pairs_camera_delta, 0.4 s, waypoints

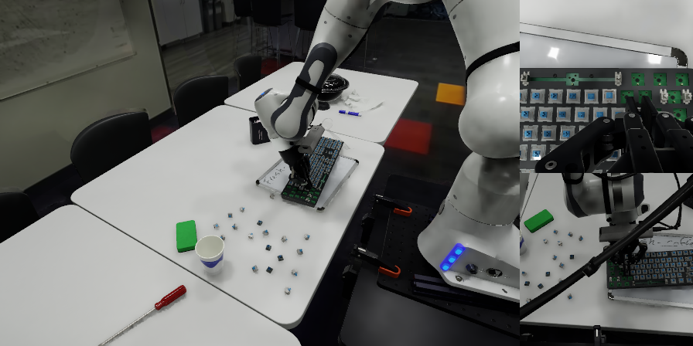R 165 41 997, 46 80 39, -43 59 -69, 12. Camera 689, -2 -80 -60

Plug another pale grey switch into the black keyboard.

position x=-35 y=-20 z=-43 rotation rx=+3.5 ry=-0.6 rz=+6.2 grip=+22
